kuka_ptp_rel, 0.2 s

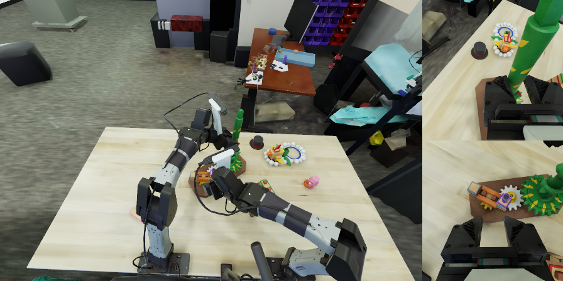R joints 54 85 67 -29 17 17, 292 62 157, 61 36 -71, 51 -86 1, 44. L joints -17 107 101 -35 42 23, 452 -24 258, 34 -81 -48, -89 -44 12, 30. Camera -58 76 865, 63 1 -78, 4 -100 2

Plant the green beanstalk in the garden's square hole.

R: GRIP(43.8)
L: PTP_REL {A1 0.01, A2 0.22, A3 0.21, A4 -0.45, A5 0.13, A6 0.27}
L: GRIP(0.0)
